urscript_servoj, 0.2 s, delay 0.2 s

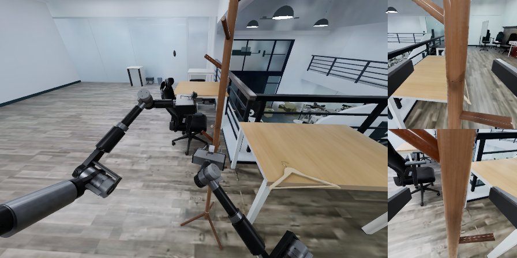R joints 129 -104 -125 -82 -46 75 51, 714 -109 1011, 92 -29 -27, -30 -95 0, 82. L joints -148 -97 120 -65 -93 57 55, 743 -73 1280, 8 -100 0, -100 -8 0, 82. Torso joints 568. Base. Head 0 32. Camera 136 -1 1519, 84 1 -54, 1 -100 0
servoj([2.2513, -1.8129, -2.1875, -1.4368, -0.8102, 1.3080, 0.8923]) # right
rq_move(1) # right
servoj([-2.5895, -1.6891, 2.0872, -1.1357, -1.6270, 0.9868, 0.9574]) # left
rq_move(0) # left
set_torso([0.568])
set_base([0.000, 0.000, 0.0000])
set_head([0.0002, 0.5590])

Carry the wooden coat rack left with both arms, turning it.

servoj([2.3224, -1.7661, -2.2130, -1.3705, -0.7395, 1.3039, 0.9435]) # right
rq_move(22) # right
servoj([-2.6238, -1.7822, 2.0824, -1.0295, -1.5923, 0.9630, 0.9946]) # left
rq_move(19) # left
set_base([0.000, 0.000, -0.0006])
